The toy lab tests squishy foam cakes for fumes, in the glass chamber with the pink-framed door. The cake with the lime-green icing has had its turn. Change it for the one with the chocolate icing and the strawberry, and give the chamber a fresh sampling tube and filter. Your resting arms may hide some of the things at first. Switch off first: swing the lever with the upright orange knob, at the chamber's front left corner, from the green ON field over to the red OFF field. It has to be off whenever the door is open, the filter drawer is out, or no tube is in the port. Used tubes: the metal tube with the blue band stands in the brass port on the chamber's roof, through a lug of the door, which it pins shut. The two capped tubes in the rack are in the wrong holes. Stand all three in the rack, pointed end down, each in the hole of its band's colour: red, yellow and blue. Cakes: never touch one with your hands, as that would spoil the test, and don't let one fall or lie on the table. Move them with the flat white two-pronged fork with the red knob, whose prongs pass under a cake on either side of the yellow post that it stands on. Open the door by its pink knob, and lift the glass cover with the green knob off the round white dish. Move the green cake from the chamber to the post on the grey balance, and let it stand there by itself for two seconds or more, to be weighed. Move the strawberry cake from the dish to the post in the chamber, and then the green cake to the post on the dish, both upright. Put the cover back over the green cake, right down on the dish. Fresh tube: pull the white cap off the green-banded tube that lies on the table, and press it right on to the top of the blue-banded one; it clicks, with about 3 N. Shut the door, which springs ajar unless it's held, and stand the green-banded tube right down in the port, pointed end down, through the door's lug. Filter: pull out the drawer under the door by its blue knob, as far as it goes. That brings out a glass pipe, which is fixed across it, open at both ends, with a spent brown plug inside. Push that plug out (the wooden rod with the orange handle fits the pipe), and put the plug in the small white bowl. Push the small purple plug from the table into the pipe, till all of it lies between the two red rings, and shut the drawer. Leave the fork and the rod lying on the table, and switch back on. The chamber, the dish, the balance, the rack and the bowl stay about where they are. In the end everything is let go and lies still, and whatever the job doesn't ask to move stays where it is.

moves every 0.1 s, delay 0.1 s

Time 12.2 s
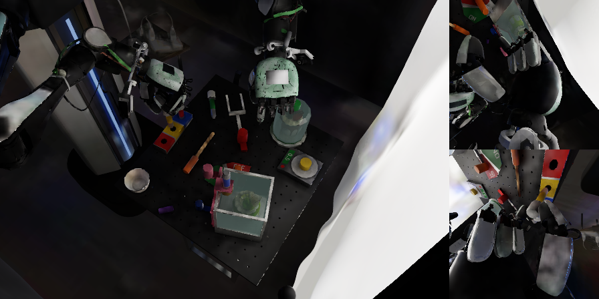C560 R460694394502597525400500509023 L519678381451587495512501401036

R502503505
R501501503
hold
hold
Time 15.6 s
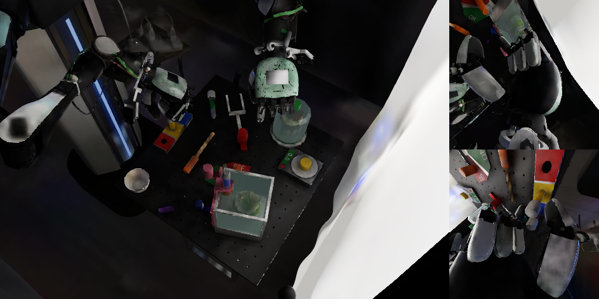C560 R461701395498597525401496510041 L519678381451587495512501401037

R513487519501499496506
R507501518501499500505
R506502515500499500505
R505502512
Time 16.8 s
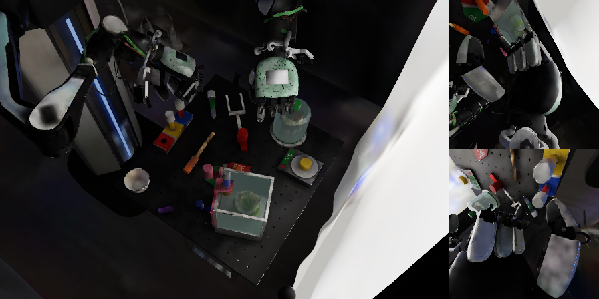C560 R467696406502597526400500508043 L519678381451587495512501401037

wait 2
R500506500
R499511500
R498513500
R498511500
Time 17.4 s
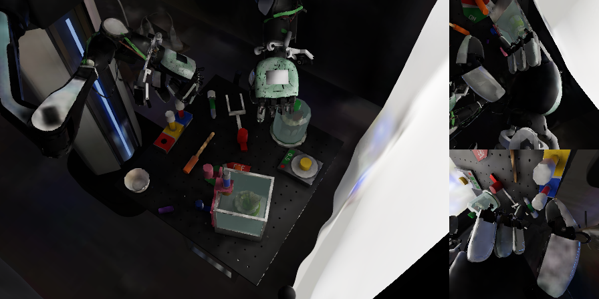C560 R467698405503597525400500509043 L519678381451587495512501401037

R499509500
R499508500
R499509501
R499509501
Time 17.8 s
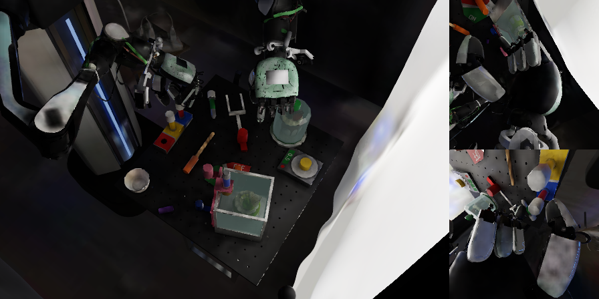C560 R467701405502597525400500509043 L519678381451587495512501401037

R499506501
R499502500501500500460
R500500500501500500460
R500500500500499500471
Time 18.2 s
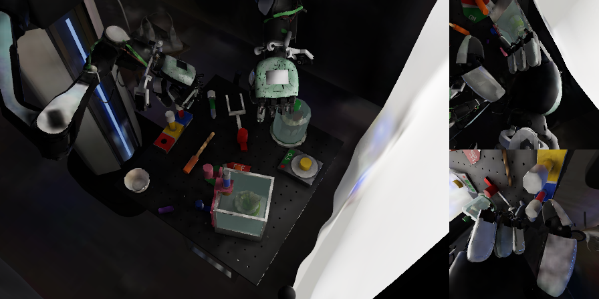C560 R467703406502597526400500509029 L519678381451587495512501401037

R500500500500500500481
R500500500500500500481
R500500500500500500481
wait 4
R500485500
R501470499
R509473487
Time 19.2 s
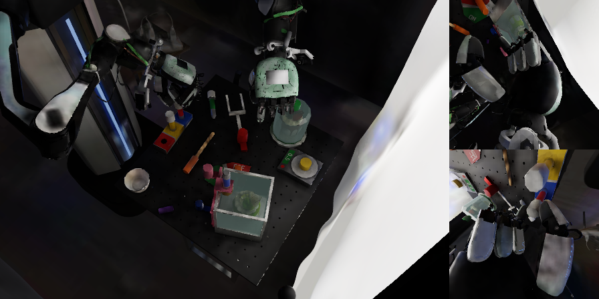C560 R466701406501597526400499509024 L519678381451587495512501401037

R517483474
R520491463
R513495471500503500490
R500497471500503499490
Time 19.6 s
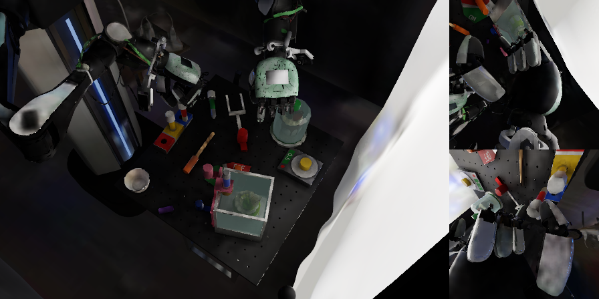C560 R471695398501597526400499507024 L519678381451587495512501401037

R489498469
R483499465
R486500469
R483501481
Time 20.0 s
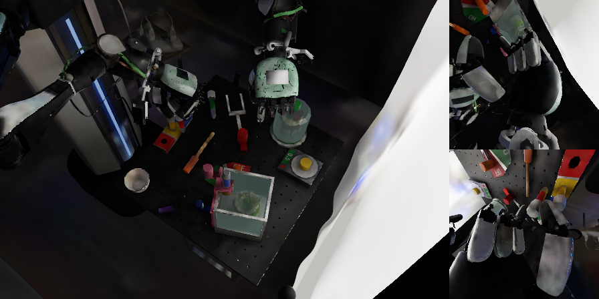C560 R468694388502596527400500508024 L519678381451587495512501401037

R481501492
R480501498
R483501498
R487501497
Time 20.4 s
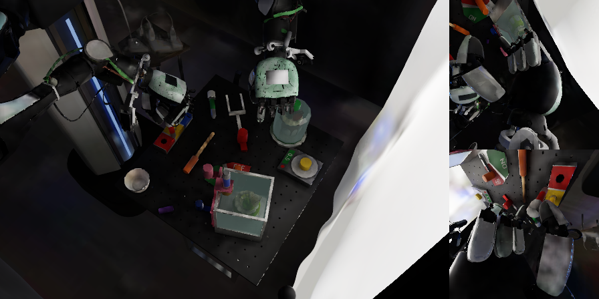C560 R462695386502596527400500509024 L519678381451587495512501401037

R490501497
R491500498
R491500498
R492500499
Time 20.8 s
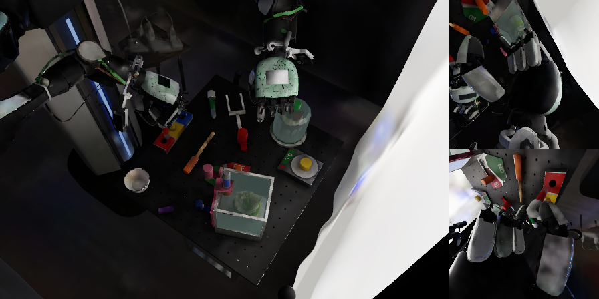C560 R458695385502596526400500509024 L519678381451587495512501401037

R492501499
R494500499
R497500499
hold
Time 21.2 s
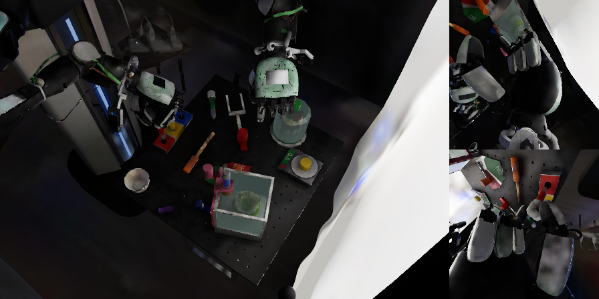C560 R455695385502596526400499509024 L519678381451587495512501401037

hold
hold
R500506500
R500512500500500501490
R499510500
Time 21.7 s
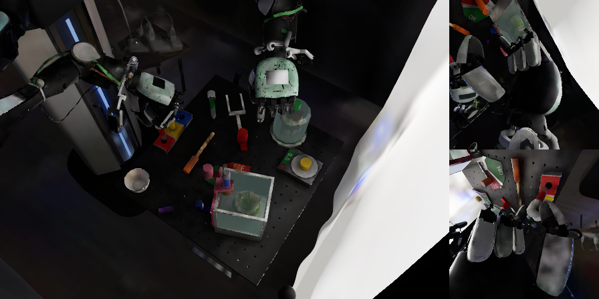C560 R455696385503596526400500510024 L519678381451587495512501401037

R500509501
R501509501
R500510501
R500507501
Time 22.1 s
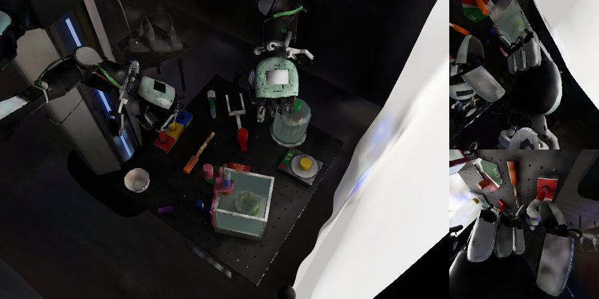C560 R455700385502596526400499509024 L519678381451587495512501401037

R501506500
R501507500
R500509500
R500508500
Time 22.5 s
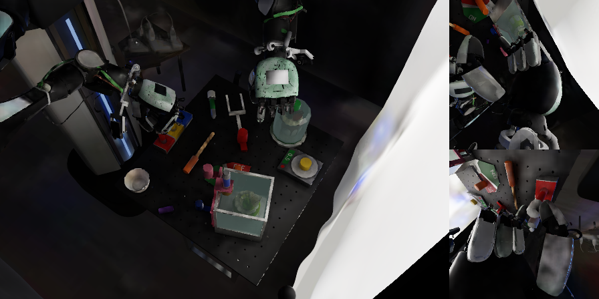C560 R455702385502596526400499509024 L519678381451587495512501401037

R500505501
R500503501
R500502501
hold
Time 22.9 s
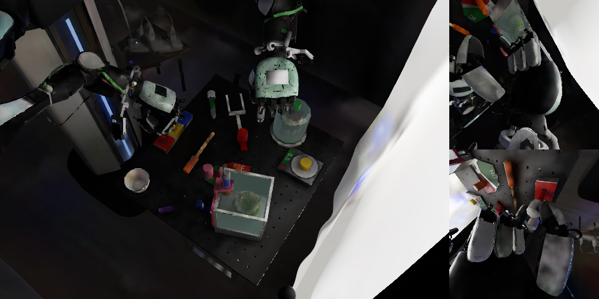C560 R455703385502597526400500509024 L519678381451587495512501401037

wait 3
R500501500500500501526
R500501500500500501526
R500501500500500501517
R500499500499499499512
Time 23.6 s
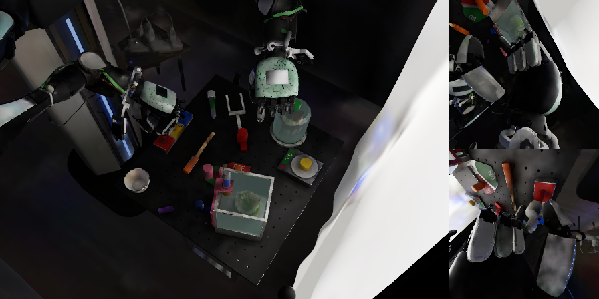C560 R455704385501597526400498509033 L519678381451587495512501401037

R500499500500499499508
R499499500500500500506
R500499499500500500505
R500499499500500500505
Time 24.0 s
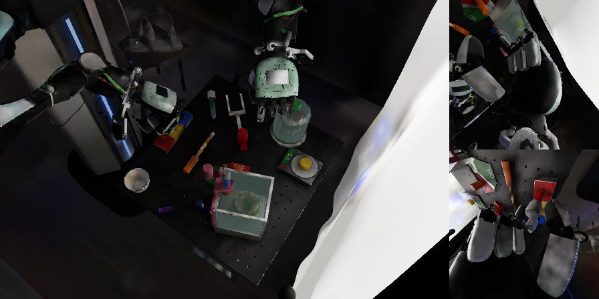C560 R455704385501596526400498508039 L519678381451587495512501401037

R500499499500500500505
R503477497
R505454494
R518442485501501496496
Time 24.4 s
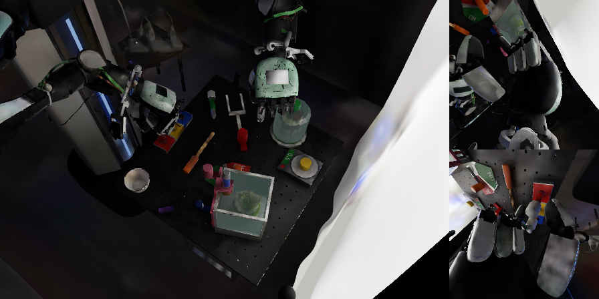C560 R454700384497597525400495508039 L519678381451587495512501401037

R527443475501502495500
R529447470502503497500
R530447468502503497500
R530447468503503497500
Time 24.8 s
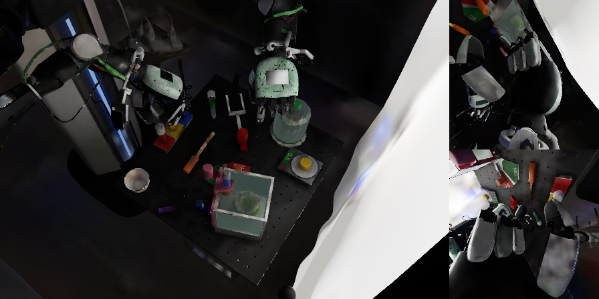C560 R462680376498597524400496505039 L519678381451587495512501401037

R530448469503503497500
R532453466502503497500
R534456466
R531471468502501499506
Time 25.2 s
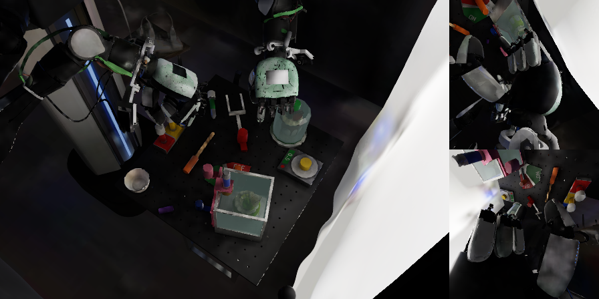C560 R473662363500597525400499507039 L519678381451587495512501401037

R529483471502501499506
R527490473
R519494482
R519499482
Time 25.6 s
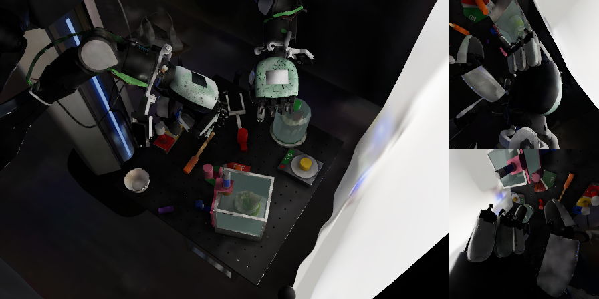C560 R483655351502597526400499509039 L519678381451587495512501401037

R522504478
R525506474
R518505479
R515504484
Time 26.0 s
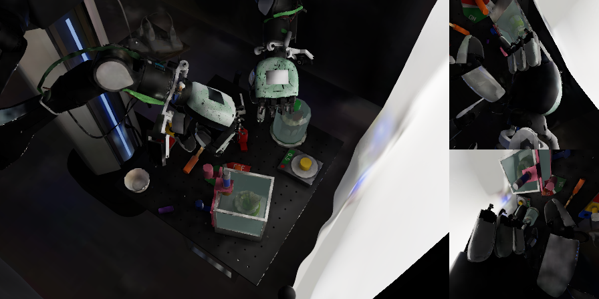C560 R490656342502597526400499508039 L519678381451587495512501401037

R515504486
R514504489
R512503489
R510503492
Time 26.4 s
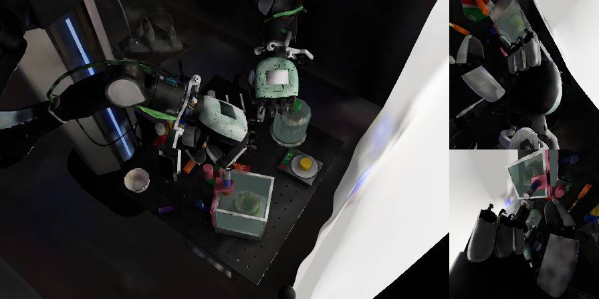C560 R495658336502597526400499508039 L519678381451587495512501401037

R508502494
R507502496
R506501495
R506501495
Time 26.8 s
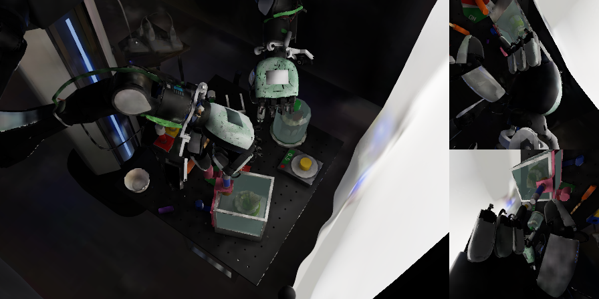C560 R497659333502597526400499509039 L519678381451587495512501401037

R506501495
R505501497
R503501500
R502500501
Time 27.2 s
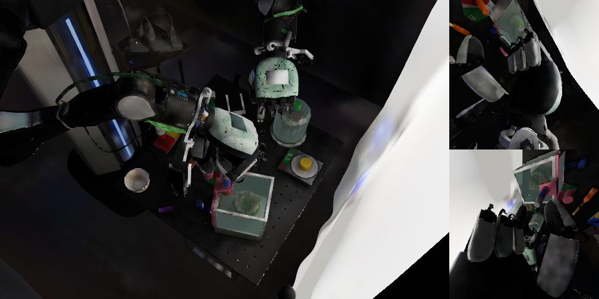C560 R499659331502596526400499509039 L519678381451587495512501401037

R502500502
hold
hold
hold
hold
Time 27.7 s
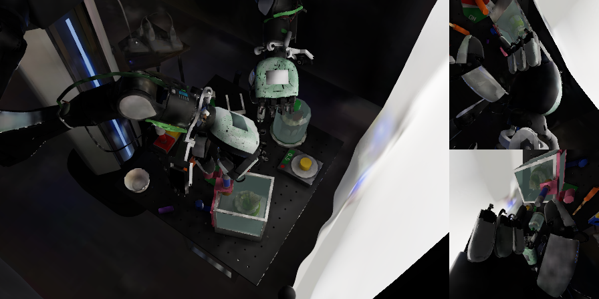C560 R499659332502596526400499508039 L519678381451587495512501401037

hold
R500507500
R500513501
R500515500
R499513499
R499510499499501499500
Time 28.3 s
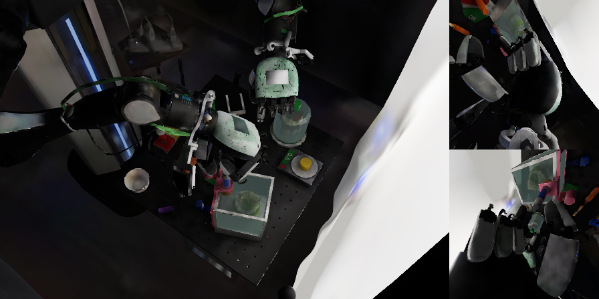C560 R500663333502596527400499508039 L519678381451587495512501401037

R499508499
R499508500
R499508499
R498508499
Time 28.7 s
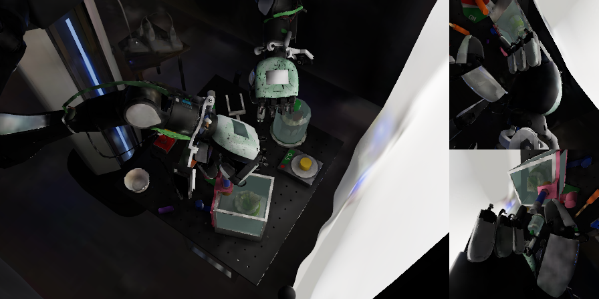C560 R500666333503596526400500509039 L519678381451587495512501401037

R498506499
R499503499500500500460
R499501498500500500460
R499500498500500500477
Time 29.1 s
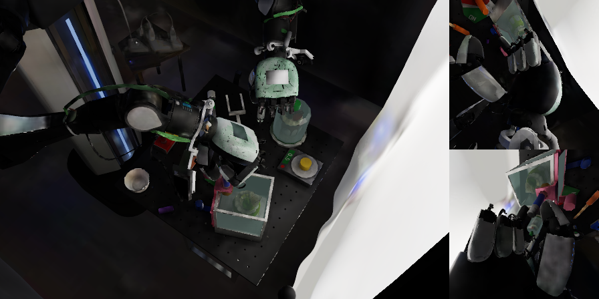C560 R500668333503596526400500509021 L519678381451587495512501401037

R499500499500500500491
R499500499500500500491
R499500499500500500491
hold
hold
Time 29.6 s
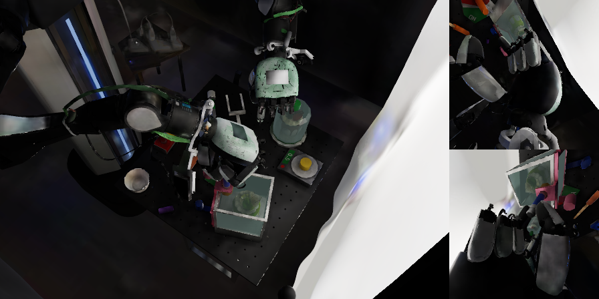C560 R500668333503596527400500509014 L519678381451587495512501401037

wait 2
R500485500
R500470500
R495473514
R490483527
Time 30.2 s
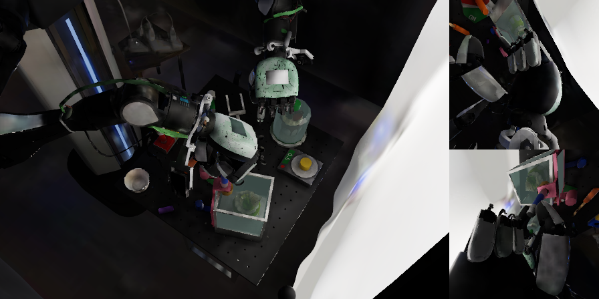C560 R499663332502596526400500509014 L519678381451587495512501401037

R488491535
R488501537
R489508535
R488513535
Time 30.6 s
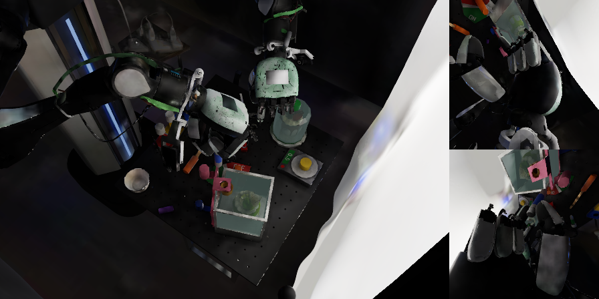C560 R495660344503596527400501510014 L519678381451587495512501401037

R491511525
R492512524
R492516528
R491519532
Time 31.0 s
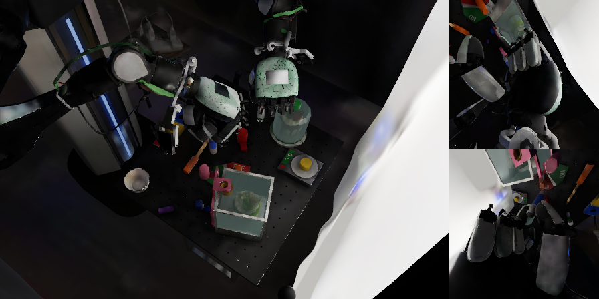C560 R492665355504596527401501510014 L519678381451587495512501401037

R492515526
R493514525
R493515529499499499491
R491518535
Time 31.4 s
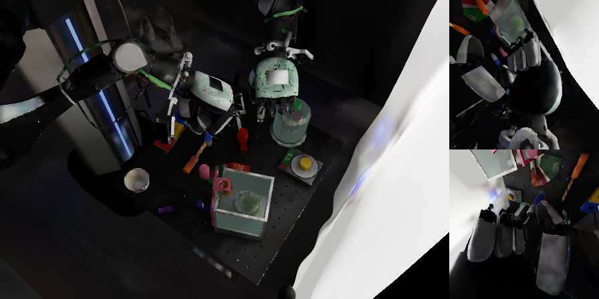C560 R489671364504596527401501511014 L519678381451587495512501401037

R492515529499497500491
R493514528499497500491
R492516530
R490519534
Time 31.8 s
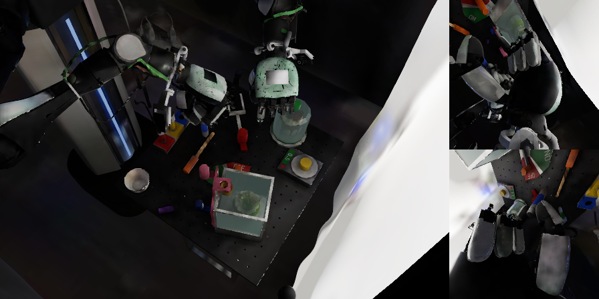C560 R486677374505596527401502511014 L519678381451587495512501401037

R492515529499497501491
R493514529499497501491
R493516531
R491519536
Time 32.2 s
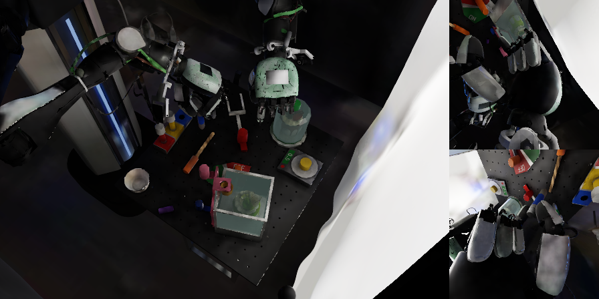C560 R484683383505596527401502511014 L519678381451587495512501401037

R491515530499497501491
R489515529499497500491
R486517529
R482520529
